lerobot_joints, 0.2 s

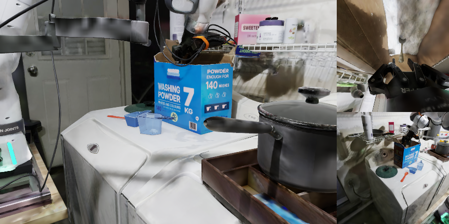R joints -17 22 -5 -87 38 99 -121, 653 -92 235, 11 58 -81, -99 3 -11, 45. Camera -10 -1000 307, 53 81 -24, 84 -55 0
{"j1.pos": -16.6, "j2.pos": 22.1, "j3.pos": -5.3, "j4.pos": -87.2, "j5.pos": 38.2, "j6.pos": 99.4, "j7.pos": -121.4, "grip.pos": 54}

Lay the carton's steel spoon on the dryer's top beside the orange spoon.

{"j1.pos": -15.6, "j2.pos": 20.7, "j3.pos": -5.0, "j4.pos": -91.0, "j5.pos": 38.5, "j6.pos": 103.6, "j7.pos": -122.3, "grip.pos": 53}
